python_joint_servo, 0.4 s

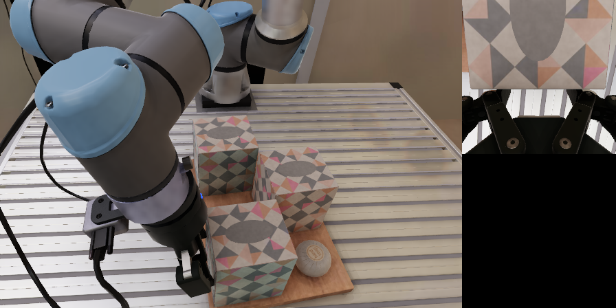R joints 59 -70 105 -116 -78 -126, 546 -105 82, -1 26 -97, 100 5 0, 71. Camera 764 -120 512, -70 14 -70, 14 99 6
arm.servo_j([1.030, -1.214, 1.825, -2.029, -1.357, -2.199])
arm.gripper.move(0.071)

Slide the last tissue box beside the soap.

arm.servo_j([1.028, -1.220, 1.819, -2.018, -1.356, -2.200])
